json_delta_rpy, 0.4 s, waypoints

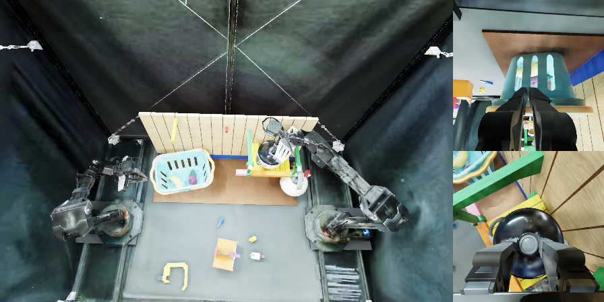R 261 -191 276, 25 40 -88, 86 -51 1, 26. L 177 362 112, 4 -76 -65, 100 5 0, 0. Camera -216 12 1228, 44 -1 -90, 2 -100 2

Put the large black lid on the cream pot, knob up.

{"right": {"position": {"x": -0.8, "y": 0.7, "z": -5.6}, "rotation": {"roll": 0.0, "pitch": -0.5, "yaw": 0.0}, "grip": 0.00}, "left": {"position": {"x": 0.1, "y": -0.2, "z": 0.1}}}
